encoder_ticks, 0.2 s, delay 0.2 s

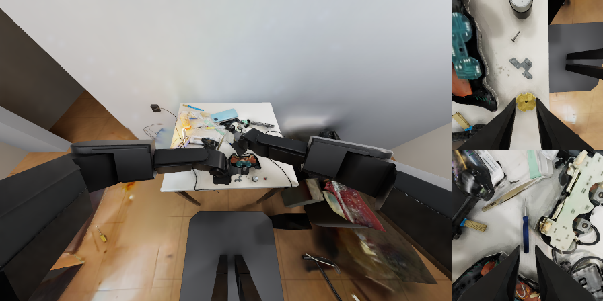R joints -44 20 81 -81 -51 -21 54, 556 -29 27, 31 22 -93, 67 -74 5, 25. L joints 46 -26 -93 94 41 -17 -61, 399 30 20, -1 -19 -98, -100 7 -1, 33. Torso joints 52. Base. Camera 219 26 583, 50 1 -87, 1 -100 -1
1552,2281,2972,1123,1471,1810,2661,25,2568,1754,991,3122,2517,1856,1352,33,52,0,0,2048

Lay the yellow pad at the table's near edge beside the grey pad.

1561,2278,2972,1138,1471,1814,2646,25,2567,1755,990,3120,2516,1856,1353,28,52,0,0,2048
